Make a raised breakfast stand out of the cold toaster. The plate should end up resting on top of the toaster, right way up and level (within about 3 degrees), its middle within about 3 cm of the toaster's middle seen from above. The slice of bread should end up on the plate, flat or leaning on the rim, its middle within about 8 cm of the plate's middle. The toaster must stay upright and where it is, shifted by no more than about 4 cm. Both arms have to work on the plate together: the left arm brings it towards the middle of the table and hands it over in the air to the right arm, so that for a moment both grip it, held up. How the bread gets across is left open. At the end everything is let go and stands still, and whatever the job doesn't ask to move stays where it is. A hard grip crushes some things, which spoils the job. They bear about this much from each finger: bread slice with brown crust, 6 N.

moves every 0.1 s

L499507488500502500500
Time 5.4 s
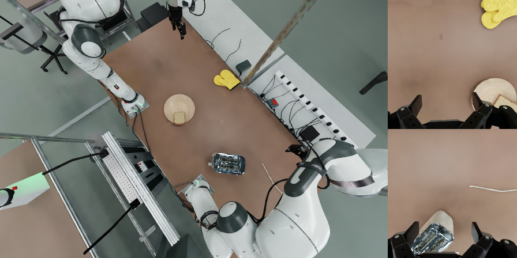C581 R635670237496600497556500417089e537612176 L469667440498600499559500419089e371608378

L498514475499503500500
L497524458499505499490
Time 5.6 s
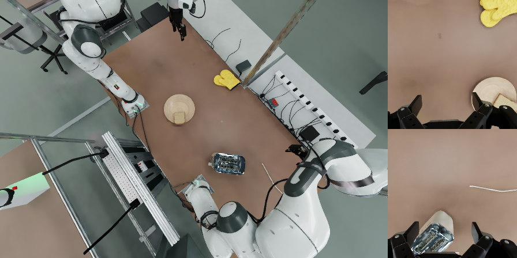C581 R635670237496600497556500417089e537612176 L470669438497600498558501418089e371608377

L495531444499507498490
L491535433499507498484
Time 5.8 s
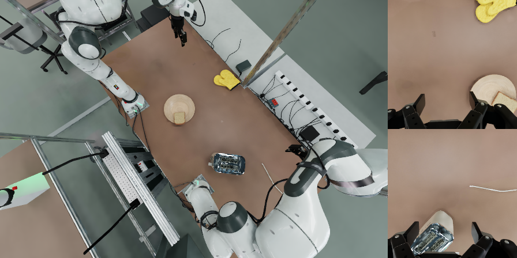C581 R635670237496600497556500417089e537612176 L471674430497600498554500416080e369608374

L486536428499508497493
L484536428499507497488
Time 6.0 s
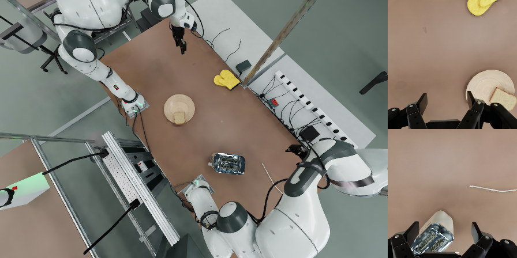C581 R635670237496600497556500417089e537612176 L471680420496600497550499413073e366607370

L484536429499507497493
L484536430499507497487
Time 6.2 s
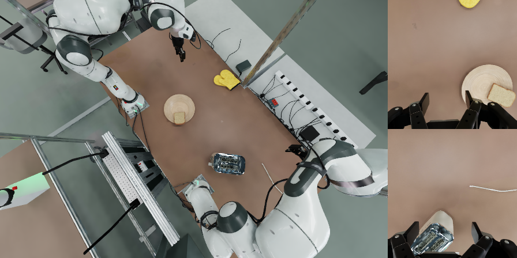C581 R635670237496600497556500417089e537612176 L470685410497600497546499411067e362606366

L485537431498507497493
L486537431498507496487
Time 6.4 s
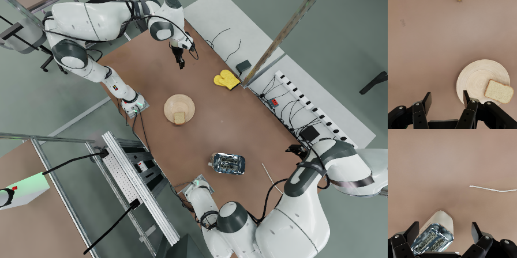C581 R635670237496600497556500417089e537612176 L469691399497600496542497409060e359606362

L487537432498506496494
L487536433499506496488
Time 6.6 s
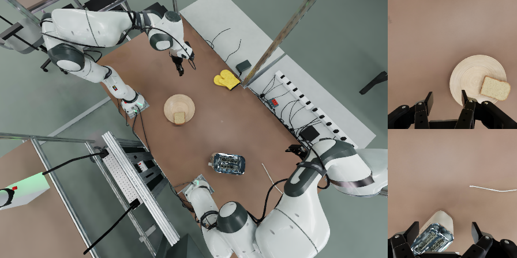C581 R635670237496600497556500417089e537612176 L468697389497600495537496407054e357606360

L487535433499506497493
L487535434499506497487
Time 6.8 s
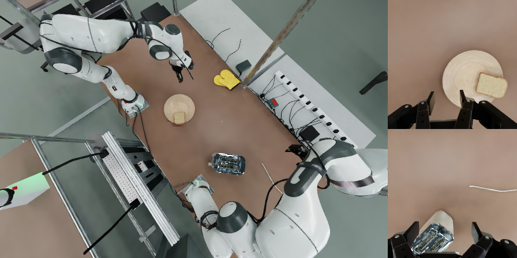C581 R635670237496600497556500417089e537612176 L467703379497600494533495406048e355606358

L488534434498506497493
L489534435498506497487
